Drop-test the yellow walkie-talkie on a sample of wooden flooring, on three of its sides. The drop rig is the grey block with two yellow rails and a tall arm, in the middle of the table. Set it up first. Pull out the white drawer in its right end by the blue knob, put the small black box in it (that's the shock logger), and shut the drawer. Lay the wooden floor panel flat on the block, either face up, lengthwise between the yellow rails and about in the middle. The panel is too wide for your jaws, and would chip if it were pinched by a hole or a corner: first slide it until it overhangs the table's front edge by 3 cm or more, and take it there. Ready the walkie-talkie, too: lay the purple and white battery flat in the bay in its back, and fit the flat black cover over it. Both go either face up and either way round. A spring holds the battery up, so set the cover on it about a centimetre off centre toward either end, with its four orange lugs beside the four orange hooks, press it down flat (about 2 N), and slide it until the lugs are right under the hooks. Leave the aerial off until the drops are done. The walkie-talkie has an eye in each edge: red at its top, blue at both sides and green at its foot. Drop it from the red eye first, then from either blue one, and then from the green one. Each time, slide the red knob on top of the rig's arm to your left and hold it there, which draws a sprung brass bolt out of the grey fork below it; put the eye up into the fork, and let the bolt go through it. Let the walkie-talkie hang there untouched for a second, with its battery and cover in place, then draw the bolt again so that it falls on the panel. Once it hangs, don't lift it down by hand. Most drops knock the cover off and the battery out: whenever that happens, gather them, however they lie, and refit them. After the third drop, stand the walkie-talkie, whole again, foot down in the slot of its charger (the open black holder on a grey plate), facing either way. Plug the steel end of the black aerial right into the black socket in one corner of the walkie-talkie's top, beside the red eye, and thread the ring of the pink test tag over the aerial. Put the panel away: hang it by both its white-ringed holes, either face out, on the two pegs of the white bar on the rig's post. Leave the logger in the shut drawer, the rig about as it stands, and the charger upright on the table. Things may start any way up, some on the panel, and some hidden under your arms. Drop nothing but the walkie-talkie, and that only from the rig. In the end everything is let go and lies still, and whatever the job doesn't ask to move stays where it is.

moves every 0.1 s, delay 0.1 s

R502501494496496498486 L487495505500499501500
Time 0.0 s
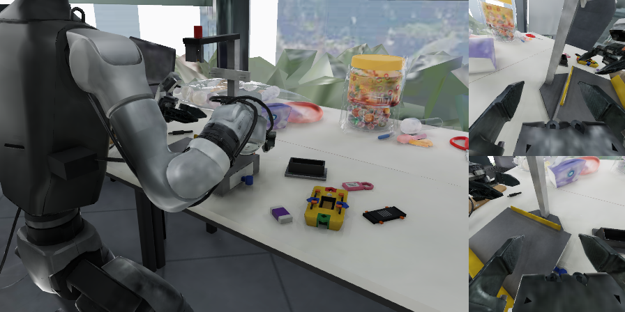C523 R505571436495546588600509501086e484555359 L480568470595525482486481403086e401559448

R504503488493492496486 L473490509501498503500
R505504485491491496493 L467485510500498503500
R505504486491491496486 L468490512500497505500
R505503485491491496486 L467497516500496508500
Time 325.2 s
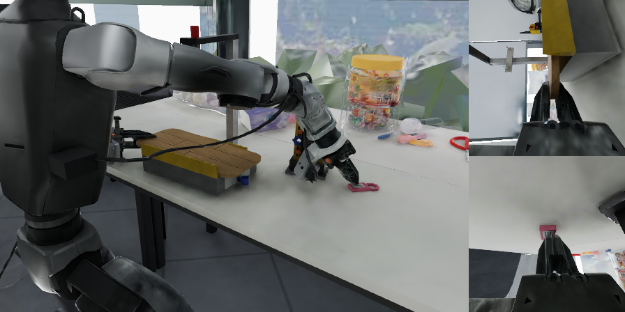C523 R562586425556582510481501598000e503529394 L455575455597505523495600500007e379541457

R496504500 L501499501500500500494
R496504501
R496504500
R496504500
R495505501
R496504500
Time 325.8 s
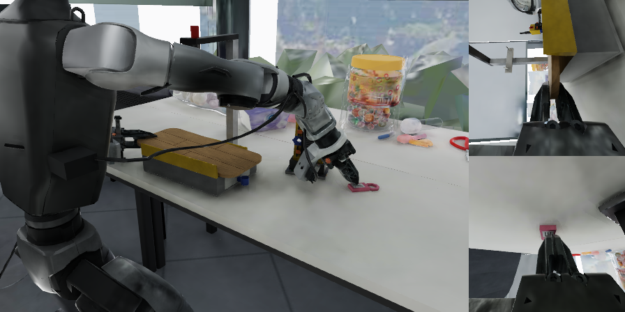C523 R562586425556582510481501598000e503529394 L455575455597505523495600501007e379541457

R496504500
R496504500
R496504500
R496504500
R496504500
R496504500
R496504500
R496504500
R496504500
R496497500 L491500506
R496490500 L482500512
R498485500500500501540 L477500516
R504480499502501499540 L476501517
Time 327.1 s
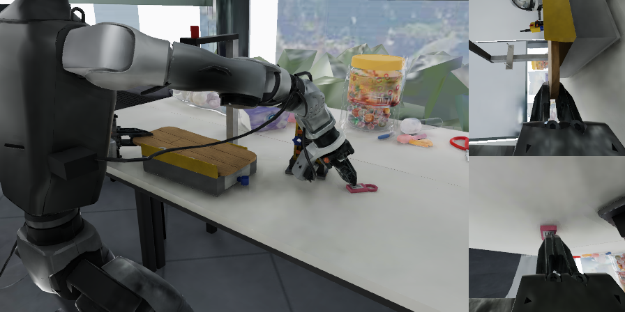C523 R560586423553584508480503598005e504528392 L452575457597505523495600501007e378538457

R507482503503501498535 L484502511499500499522
R506486505504501498515 L492502505499500499522
R505490506503501498500 L498502501500500500515
R506489505504501498500
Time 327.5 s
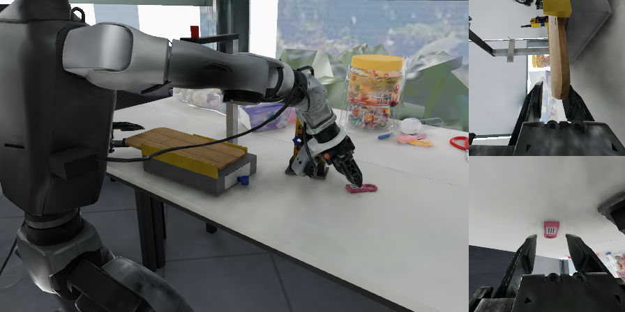C523 R560584422552585508480504598045e505526391 L447575461597504523496600501026e376534458

R506490505503501497500 L499502500
R506489506503501497500 L499502500
R505491504503501498500 L499502500
R503495503
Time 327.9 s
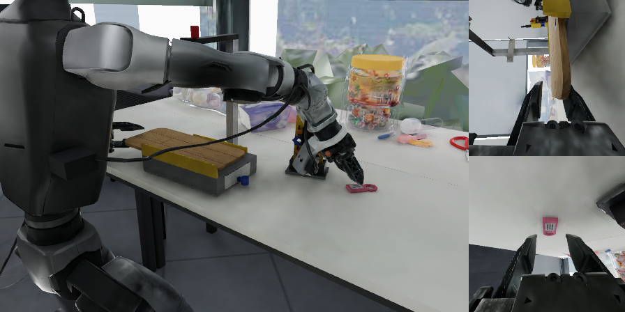C523 R561582423554584509480502598045e505526391 L447575461597504523495600501027e376535458

R501498501
L504504495498500497500
L509508491496500495500
L513506487497500496500
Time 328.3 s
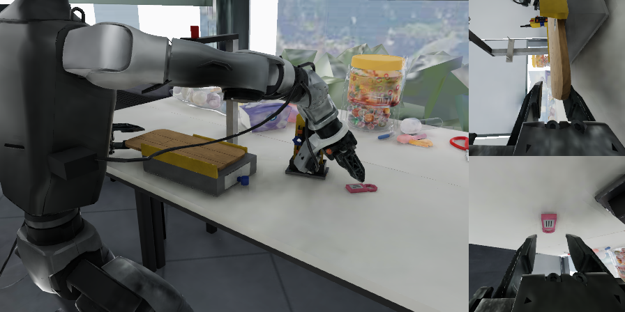C523 R561581423554584510481501598045e505525391 L448576460597503523497600500027e376536457

L512503488
L510502489
L509500488
L508500489
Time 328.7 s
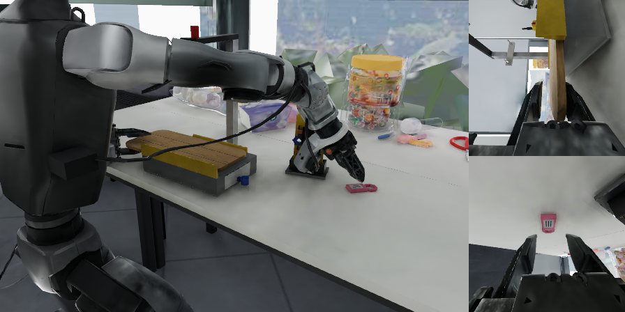C523 R561581424554584510480501598045e505525391 L452577457597501524500600498027e379541456

L506500491
L505498492501501502500
L504495493502501503500
L505493493502501504500
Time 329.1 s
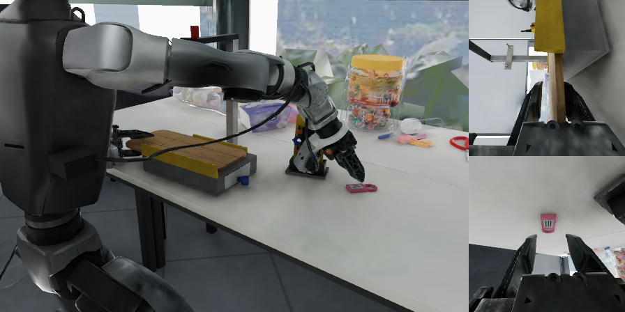C523 R561581424554584510480501598045e505525391 L454577454597502524498600499027e379543456

L505493494503501504500
L504495495502501502473
L502495496501501500473
L502496497501501499486
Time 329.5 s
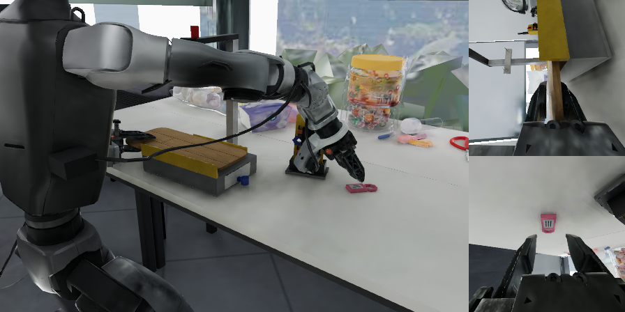C523 R561581424554584510480501598045e505525391 L455576453597506524494600501011e379542456

L501500497500501501493
L501500497500501500493
L501500497500501500493
L501500498
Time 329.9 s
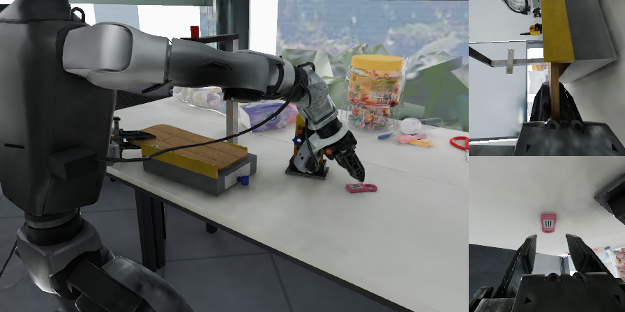C523 R561581424554584510480501598045e505525391 L455575453597505524495600501007e379542456

hold
hold
hold
R501503499
